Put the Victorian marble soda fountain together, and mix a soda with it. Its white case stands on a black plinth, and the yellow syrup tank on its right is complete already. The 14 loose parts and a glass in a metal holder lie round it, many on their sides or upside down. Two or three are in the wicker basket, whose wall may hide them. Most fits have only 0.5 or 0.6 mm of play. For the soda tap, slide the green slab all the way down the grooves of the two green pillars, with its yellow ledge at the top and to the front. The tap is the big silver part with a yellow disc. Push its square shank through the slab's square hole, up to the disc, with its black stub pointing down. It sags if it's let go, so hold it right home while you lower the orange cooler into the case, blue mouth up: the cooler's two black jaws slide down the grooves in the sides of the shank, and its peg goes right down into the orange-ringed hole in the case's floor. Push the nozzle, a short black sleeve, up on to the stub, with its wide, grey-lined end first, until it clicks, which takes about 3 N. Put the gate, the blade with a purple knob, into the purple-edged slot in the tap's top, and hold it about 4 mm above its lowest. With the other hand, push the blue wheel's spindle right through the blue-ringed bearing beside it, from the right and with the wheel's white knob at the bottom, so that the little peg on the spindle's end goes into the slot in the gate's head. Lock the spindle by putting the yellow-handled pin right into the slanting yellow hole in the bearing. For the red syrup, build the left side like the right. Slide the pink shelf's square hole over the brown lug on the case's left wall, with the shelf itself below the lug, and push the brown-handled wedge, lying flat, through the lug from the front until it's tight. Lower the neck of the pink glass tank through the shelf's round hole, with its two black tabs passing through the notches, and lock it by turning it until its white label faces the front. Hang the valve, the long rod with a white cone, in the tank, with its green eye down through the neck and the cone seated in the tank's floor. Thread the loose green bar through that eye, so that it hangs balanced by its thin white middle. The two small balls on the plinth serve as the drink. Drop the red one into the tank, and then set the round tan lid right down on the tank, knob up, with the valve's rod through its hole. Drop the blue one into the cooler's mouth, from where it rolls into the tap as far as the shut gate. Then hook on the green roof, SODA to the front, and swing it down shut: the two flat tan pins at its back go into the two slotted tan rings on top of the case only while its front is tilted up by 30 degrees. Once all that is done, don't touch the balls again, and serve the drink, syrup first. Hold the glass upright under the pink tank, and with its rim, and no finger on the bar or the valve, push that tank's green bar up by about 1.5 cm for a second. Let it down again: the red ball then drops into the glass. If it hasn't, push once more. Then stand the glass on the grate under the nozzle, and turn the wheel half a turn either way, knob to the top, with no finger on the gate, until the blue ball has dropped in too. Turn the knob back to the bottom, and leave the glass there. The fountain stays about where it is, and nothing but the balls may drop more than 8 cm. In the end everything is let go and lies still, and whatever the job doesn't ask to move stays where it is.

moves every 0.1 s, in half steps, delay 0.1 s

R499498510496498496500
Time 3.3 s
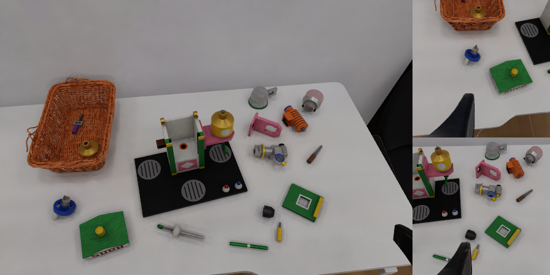C553 R567588283482557580597499523100 L425591265499562578600498502100

R498496520493496493500
R495494548484490484500
R492486574480486476500
R490490595479480472500
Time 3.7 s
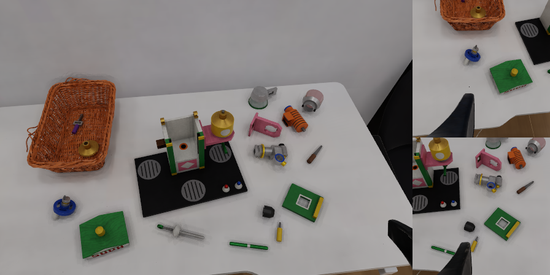C553 R566589287482565574597497526100 L425591265499562578600498502100

R489500607479478470500
R488520613477476469495
R488532615477474469495
R488552615475472471495
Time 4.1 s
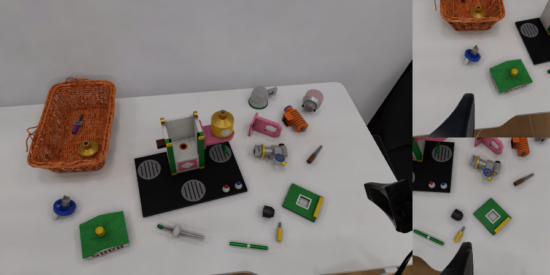C553 R565591303487579560591486538097 L425591265499562578600498502100

R484566615474472475500
R483588609474472475500
R483602603474470477500
R485618591474468477500
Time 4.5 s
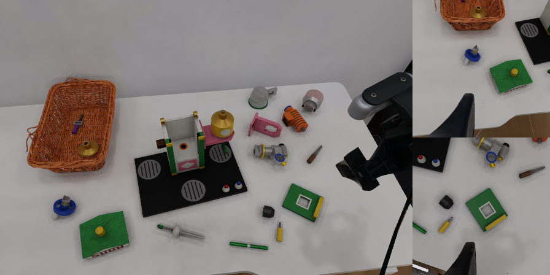C553 R563604320491590542582483554094 L425591265499562578600498502100

R488632581474466479495
R489640567476466481495
R492646556476466483500
R494652538475466485500
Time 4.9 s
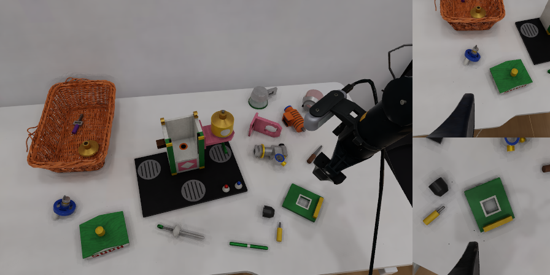C553 R561627331496597522570487570089 L425591265499562578600498502100

R496654524477466488500
R497652508479466490500
R498648498479468492500
R501616494484474494500
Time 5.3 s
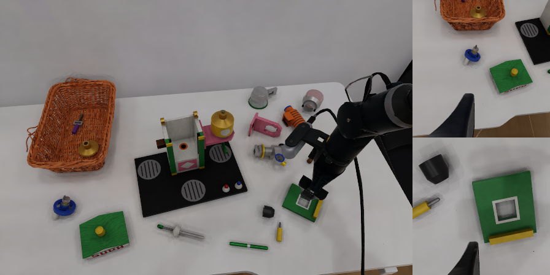C553 R561653332499600506556496583089 L425591265499562578600498502100

R501584494488480495500
R498544500496488498500
R498520504500492500500
R497506506
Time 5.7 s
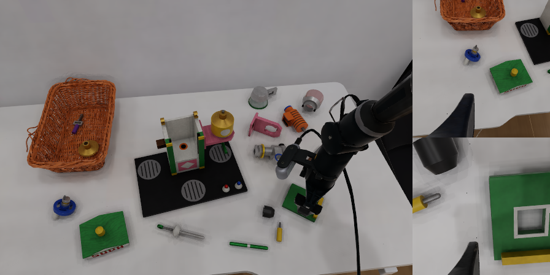C553 R561666330501600498549501587089 L425591265499562578600498502100

R497504506
R499504506
R499504506
R500502504
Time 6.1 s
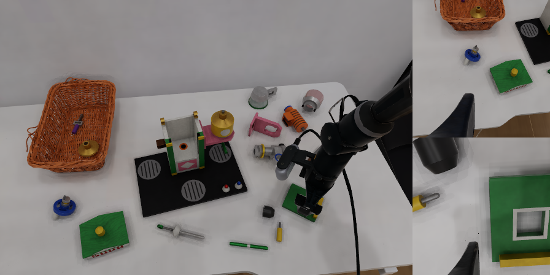C553 R561667331501600499546500589089 L425591265499562578600498502100

hold
hold
hold
R500508500
R500514502
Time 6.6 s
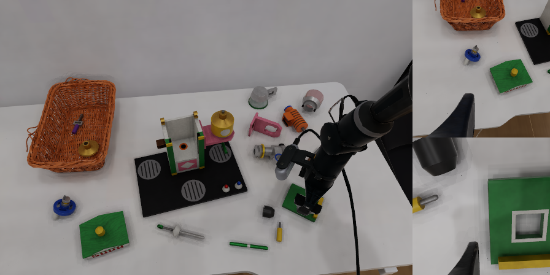C553 R561667331501600499546500589089 L425591265499562578600498502100

R502524502502502500500
R502530504
R502530504
R502520502
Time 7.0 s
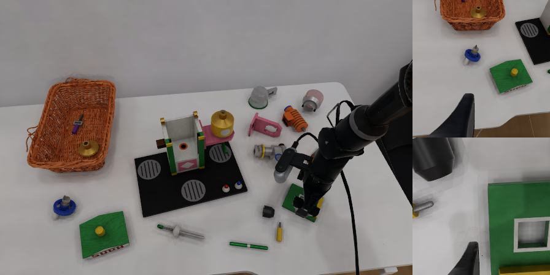C553 R561671331501600500546500589089 L425591265499562578600498502100

R502516502
R502514502
R502516502
R502518502
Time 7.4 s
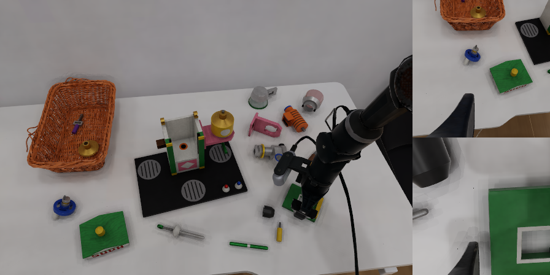C553 R561674332501600500546500589089 L425591265499562578600498502100

R502514500
R502512500
R502510500
R502506500
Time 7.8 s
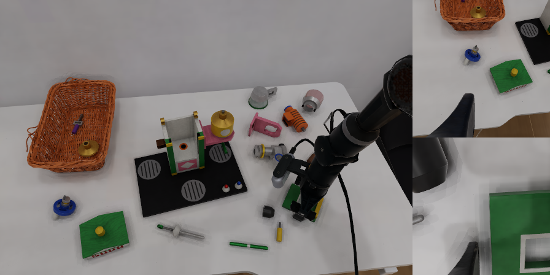C553 R561677332501600500547500589089 L425591265499562578600498502100

hold
hold
hold
R502502502502502500460
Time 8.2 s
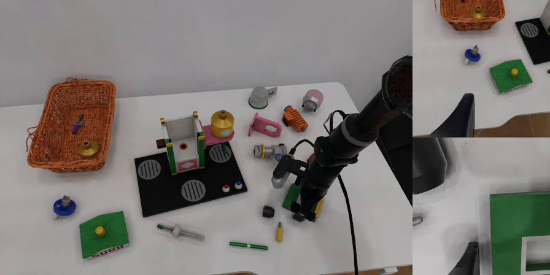C553 R561677332501600500547500589089 L425591265499562578600498502100

R502502500502502500460
R502496498500502500460
R502490498500502500460
R502466498500502500460
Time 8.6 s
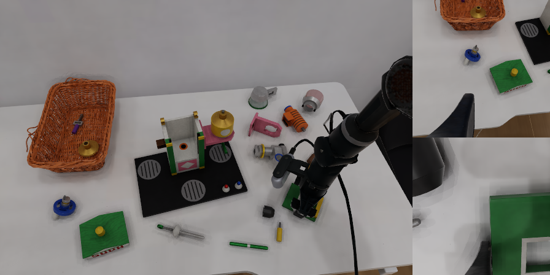C553 R561677332501600501547499588072 L425591265499562578600498502100

R502442498500502500460
R502420496
R503410490
R505426486
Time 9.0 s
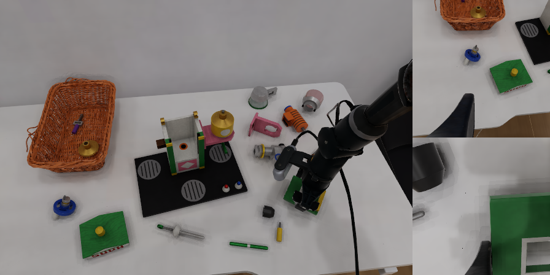C553 R560669334500600503547497588072 L425591265499562578600498502100

R506444484
R505470486
R505484486
R505490488
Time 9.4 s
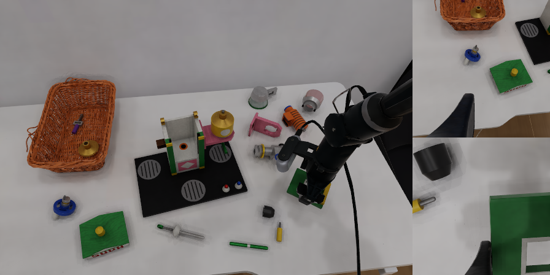C553 R560661333500600503547498588072 L425591265499562578600498502100

R505492490
R505492490
R505492490
R505494492
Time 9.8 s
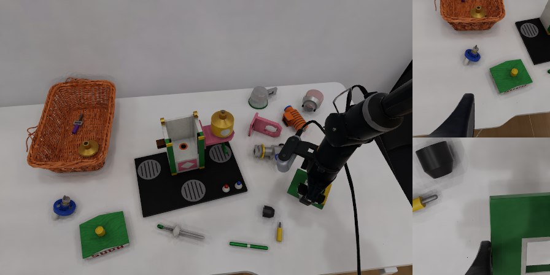C553 R560660333500600502547498588072 L425591265499562578600498502100

R502496496
hold
hold
hold
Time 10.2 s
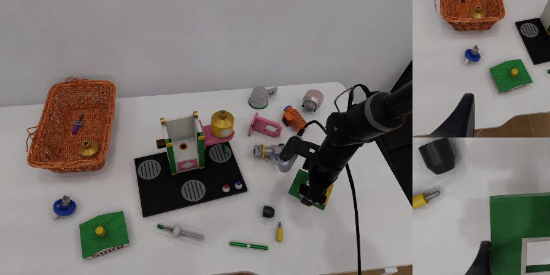C553 R561660332501600501548499588072 L425591265499562578600498502100

hold
R496498498498508502490 L509492509498506496500
R492496497498518504490 L520484516497510492500
R483490492495544508490 L546462541492520481493
R473486491493566511490 L570438562489530471493
R463480488491582513490 L592428584488534463482
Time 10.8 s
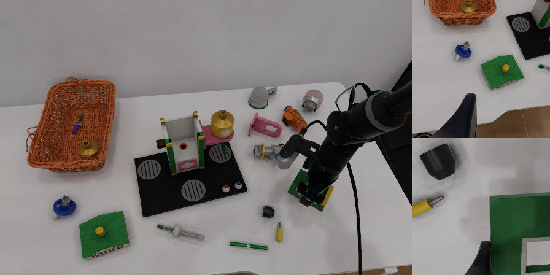C553 R560659331499600499559501581072 L429589268507567574600493497095

R459478488486588515490 L601428595486534460485
R455476489484590516490 L606440603484530458479
R453476491484590516490 L608448608482526458485
R448472495484590516490 L611464610480520460479
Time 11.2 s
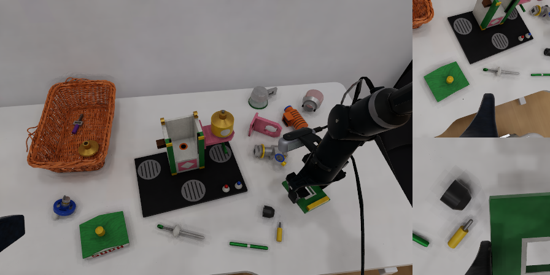C553 R555656327492599494589510544072 L444580283535570562594471480069

R446470496482590516490 L611476612478514462485
R444468498480588518490 L616494606475512465480
R442466498478588518490 L616506604475510467487
R440464500476586518490 L615524598475506471485
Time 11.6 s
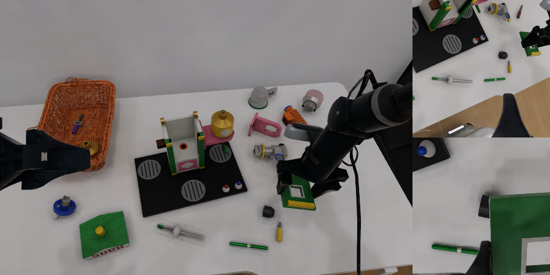C553 R548652325481598490598519494072 L462579300554571546584450479043

R438462500474586519490 L615538594475502473490
R438460500472584519490 L614550584476500477493
R436458499470584521490 L613560578476498479500
R436454501466582521490 L610572568476496483500
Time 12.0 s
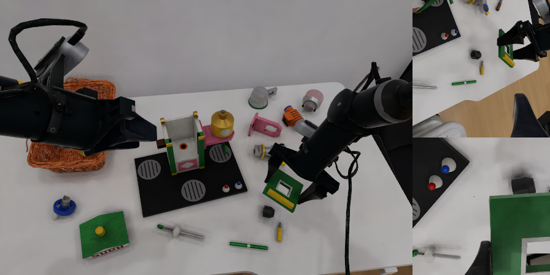C553 R539646324468594489581522446072 L480588314563570532577437487029

R434452501464582522490 L608580561475494487500
R433448503462580522490 L599588550477492490500
R433446503459578524490 L594590542479492492500
R431442503455576526490 L571572529483492494500
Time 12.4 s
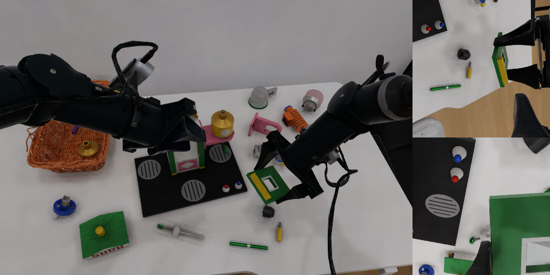C553 R530639323454588489546513412072 L496604323566571523573432500029

R431438505453576527490 L552550521490494497500
R433434505451572527490 L529520513496496496500
R435434505451568527490 L517502510
R447444505460552522490 L511492507
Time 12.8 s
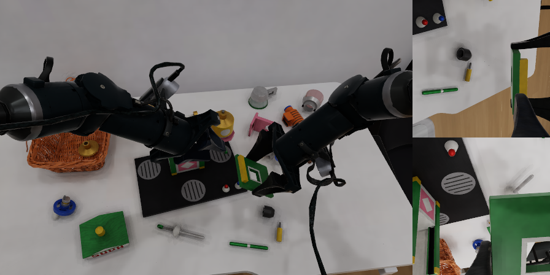C553 R520630323439579490505491400072 L503613325566572519573432507029

R457456506470538519490 L509492507
R471472505483520512490 L508492505
R481482506493510507490 L508494505
R487488505497502506490 L508494505
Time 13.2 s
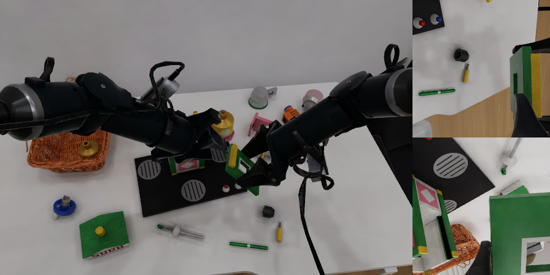C553 R515625324432572492486476404072 L504613326567572520572431507029

R487488505 L506496503
R487490505
R489490505
R492494503
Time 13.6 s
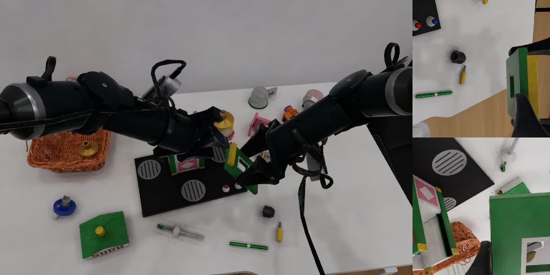C553 R515624324431572492486475404072 L505612326567571521572430507029

R494496501
hold
hold
hold
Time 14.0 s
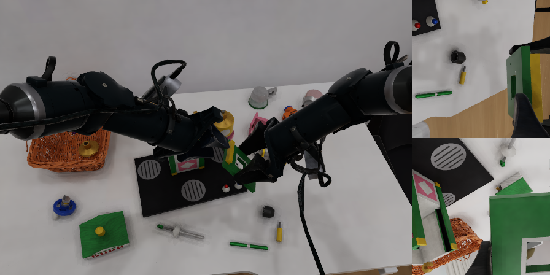C553 R514623324430571492486475404072 L505612326567571521572430507029

hold
L502504500
L506508503500498500500
L514516503500496500500
L519520506
L519520506498496500500
L514512505
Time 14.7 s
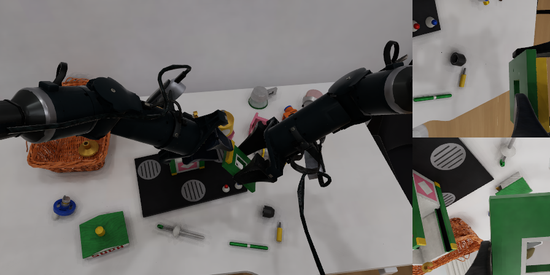C553 R514623324430571492486475404072 L507615327567571521572431508029

L512508505
L512508505
L512510505
L512510505
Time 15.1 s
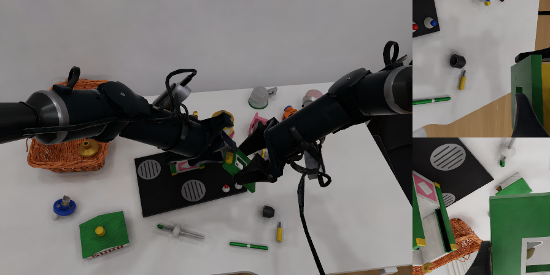C553 R514623324430571492486475404072 L509617327567572521572431509029

L508506503
L508504503
L508502503
L506502503
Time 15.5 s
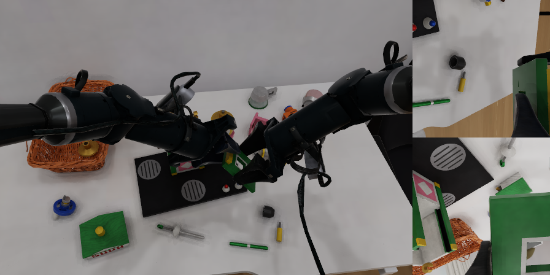C553 R514623324430571492486475404072 L510619328567572522572431509029

hold
hold
hold
hold
L500498500500498500471
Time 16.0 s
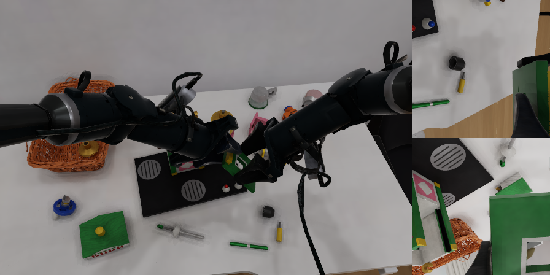C553 R514623324430571492486475404072 L511619328567571522572431509029

L500500500500500500471
L498502500500500500485
L498500500500500500485
L498500500500500500485
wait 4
R500500500500502500514
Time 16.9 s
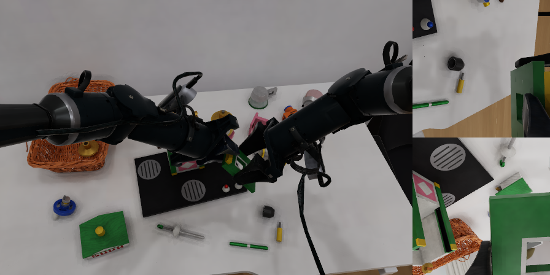C553 R513623324430571492486475404072 L511619328567571522571430509016

R500500498500500500510
R508494501500502500508
R516488502
R526476503
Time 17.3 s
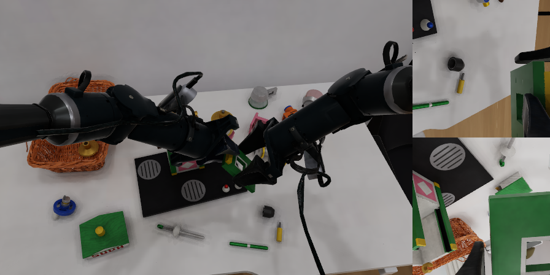C553 R514623324430570492486474404081 L511619328567571522571431508016

R538466504
R536466504
R530472503
R520484500
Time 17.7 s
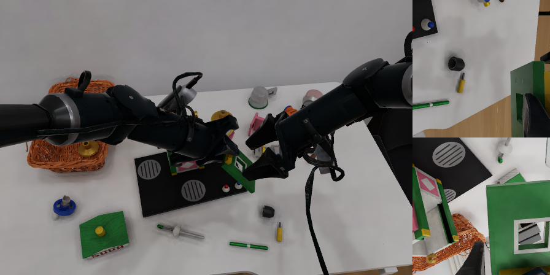C553 R518618325429570492485474405081 L511619328567571522572431508016

R512492499
R508496501
R506498501
R506498503
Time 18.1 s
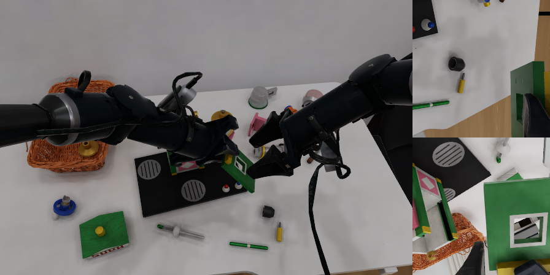C553 R519617325429570491485473405081 L511619328567571522572431508016

R506498503
R506498503
hold
hold
hold
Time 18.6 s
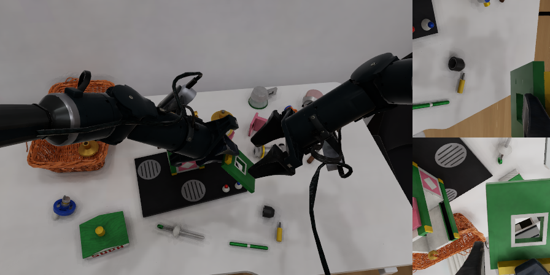C553 R520617325430571492485474404081 L511619328567571522572431508016

hold
L499498506508508503490
L497496512516516506490
L491490527533536511490
L488484539547554517490
L477482546556568524490
